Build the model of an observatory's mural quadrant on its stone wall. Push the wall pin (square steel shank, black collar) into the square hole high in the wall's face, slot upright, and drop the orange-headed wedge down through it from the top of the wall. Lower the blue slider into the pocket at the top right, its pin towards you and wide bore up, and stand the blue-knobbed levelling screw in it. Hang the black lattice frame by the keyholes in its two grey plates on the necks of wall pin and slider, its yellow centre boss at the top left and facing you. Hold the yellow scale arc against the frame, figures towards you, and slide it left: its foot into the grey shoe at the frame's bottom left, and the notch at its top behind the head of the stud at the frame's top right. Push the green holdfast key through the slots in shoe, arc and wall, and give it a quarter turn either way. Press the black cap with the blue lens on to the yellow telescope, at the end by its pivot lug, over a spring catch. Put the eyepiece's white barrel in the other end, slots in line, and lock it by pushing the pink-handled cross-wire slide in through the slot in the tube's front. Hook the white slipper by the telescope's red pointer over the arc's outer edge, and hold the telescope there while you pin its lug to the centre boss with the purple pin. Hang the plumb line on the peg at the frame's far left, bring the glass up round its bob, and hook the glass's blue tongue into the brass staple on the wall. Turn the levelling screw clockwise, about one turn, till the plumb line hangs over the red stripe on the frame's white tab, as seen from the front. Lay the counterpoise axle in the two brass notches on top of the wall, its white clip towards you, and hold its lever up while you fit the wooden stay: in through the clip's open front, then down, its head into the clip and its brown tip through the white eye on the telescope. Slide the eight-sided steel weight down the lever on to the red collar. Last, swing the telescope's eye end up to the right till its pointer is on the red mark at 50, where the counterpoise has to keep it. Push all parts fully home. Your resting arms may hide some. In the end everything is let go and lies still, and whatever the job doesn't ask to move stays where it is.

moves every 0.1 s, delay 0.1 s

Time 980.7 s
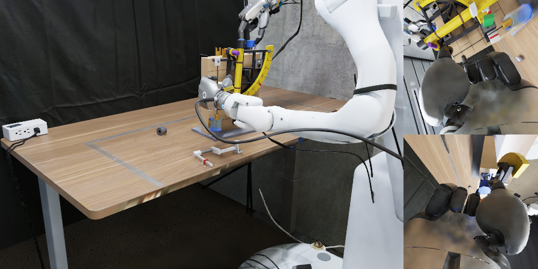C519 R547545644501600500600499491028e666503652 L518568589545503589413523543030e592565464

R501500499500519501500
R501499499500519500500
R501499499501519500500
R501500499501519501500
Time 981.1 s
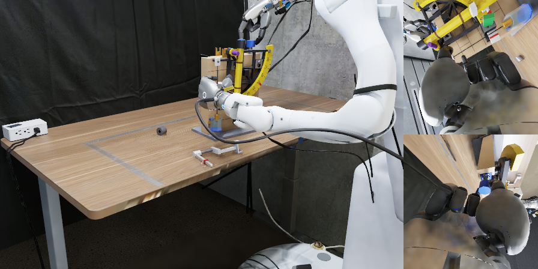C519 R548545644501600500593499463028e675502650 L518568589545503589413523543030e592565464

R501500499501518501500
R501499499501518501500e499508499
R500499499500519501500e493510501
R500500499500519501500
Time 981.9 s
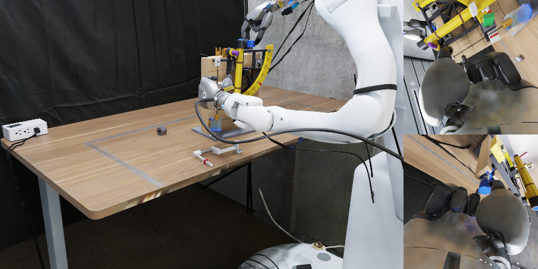C519 R549545643500600500560499420028e667506651 L518568589545503589413523543030e592565464

R499500500500503500523
R500500500500500500511
hold
hold
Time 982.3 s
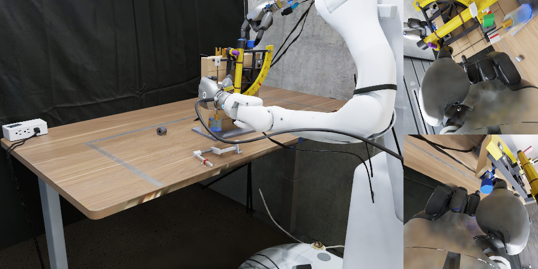C519 R548544644500600500557500418044e665506652 L518568589545503589413523543030e592565464

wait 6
R499500500500487500500
R499500501500474500500
R502499508500471501500
R502498509500471501500
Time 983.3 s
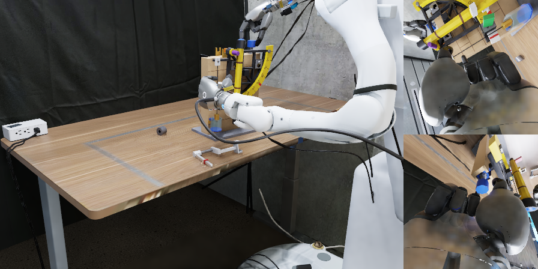C519 R548545641500600500580500439044e672506650 L518568589545503589413523543030e592565464

R502499508500470500500
R501500508500470500500
R501501508500471499500
R500501506500471499500
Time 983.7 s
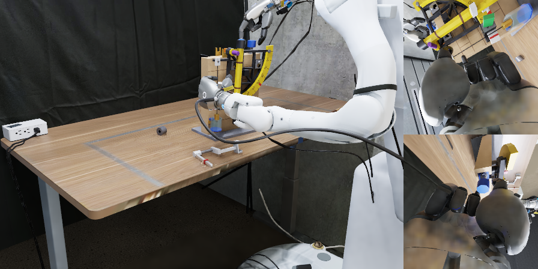C519 R549544642500600500599500486044e669506651 L518568589545503589413523543030e592565464

R499500506500471500500
R498500506500471500500e441506505
R495500507500477500500e442501501
R490499507500482500500
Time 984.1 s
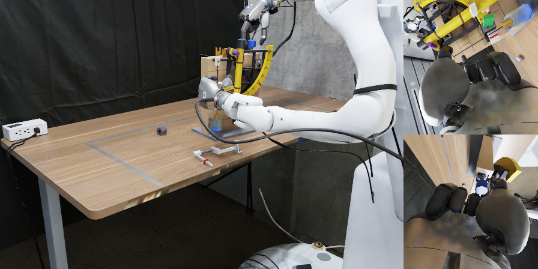C519 R549545642500600500598500522044e654507652 L518568589545503589413523543030e592565464

R494499505501491500500
R496500504
R500501503501501499474
R500500501500500499474
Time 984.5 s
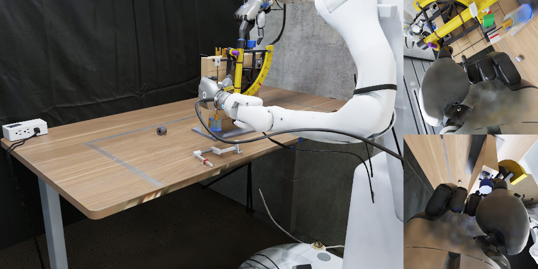C519 R547544643500600500596500529031e644506652 L518568589545503589413523543030e592565464

R500500501500500500492
R500500501500500500495
R500500501500500500495
R500500500500500500495
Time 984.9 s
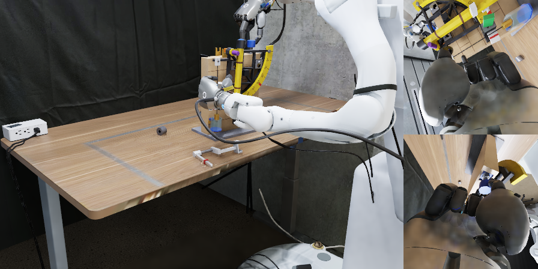C519 R547544643500600500596500530028e647506652 L518568589545503589413523543030e592565464

R500500500500508500505
R501500500500516500500
R502500500500519500500
R502500499500519500500
R502500499500519500500
